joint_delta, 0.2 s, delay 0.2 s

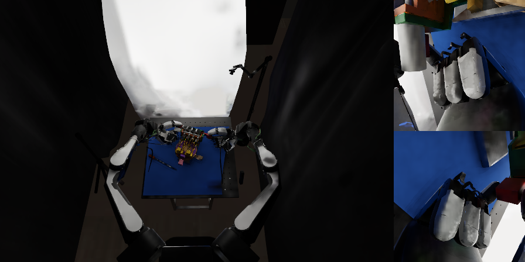R joints -25 -84 120 48 -59 15, 535 -97 80, 58 82 0, 6 -4 100, 24, tips 47 99 66, 49 48 71, 27 75 4, 40 74 -11, 54 71 -26. L joints 20 -90 122 -36 59 -48, 593 67 80, 81 -58 -5, -7 0 -100, 25, tips 30 -100 71, 28 -51 74, 13 -73 13, 26 -76 -3, 41 -77 -14. Camera -139 -24 1206, 53 0 -85, 0 -100 0

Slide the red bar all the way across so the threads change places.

R500500500500500500476t500500500i500500500 L500500500500500500475t500500500m500500500
